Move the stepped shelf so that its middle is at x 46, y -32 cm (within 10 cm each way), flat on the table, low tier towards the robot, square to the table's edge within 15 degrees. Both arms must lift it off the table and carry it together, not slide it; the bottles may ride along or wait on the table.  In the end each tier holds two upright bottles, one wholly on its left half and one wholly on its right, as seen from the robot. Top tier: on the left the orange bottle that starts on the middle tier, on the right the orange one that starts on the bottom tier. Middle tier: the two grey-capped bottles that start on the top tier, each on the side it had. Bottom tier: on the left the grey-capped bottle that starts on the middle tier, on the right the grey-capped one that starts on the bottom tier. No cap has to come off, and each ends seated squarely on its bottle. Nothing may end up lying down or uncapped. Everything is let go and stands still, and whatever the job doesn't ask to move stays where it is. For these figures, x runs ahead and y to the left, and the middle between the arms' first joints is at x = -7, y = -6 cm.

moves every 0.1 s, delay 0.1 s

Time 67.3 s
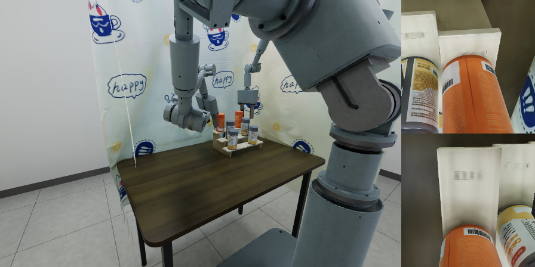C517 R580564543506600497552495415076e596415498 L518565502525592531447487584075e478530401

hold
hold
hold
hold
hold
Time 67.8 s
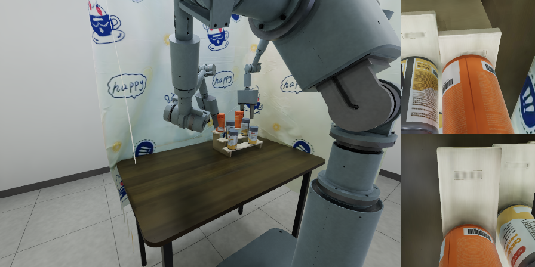C517 R580564543506600497552495415076e596415498 L518565502525592531447487584075e478530401

hold
hold
hold
hold
hold
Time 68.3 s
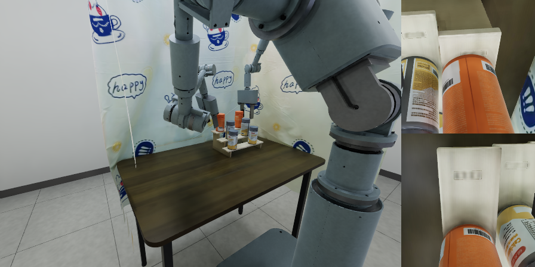C517 R580564543506600497552495415076e596415498 L518565502525592531447487584075e478530401

done
